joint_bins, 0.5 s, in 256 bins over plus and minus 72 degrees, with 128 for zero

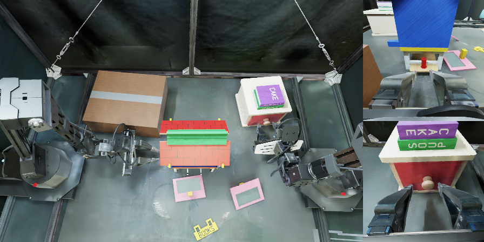R joints 9 13 69 95 -71 -8, 175 -277 59, 93 13 -34, 13 -99 0, 45. L joints 19 22 71 16 -76 0, 58 115 44, 3 -96 -29, -100 -4 2, 21. Camera -154 8 792, 42 3 -91, 3 -100 -1

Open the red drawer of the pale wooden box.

125 129 128 125 128 129 196 128 128 128 128 128 128 98
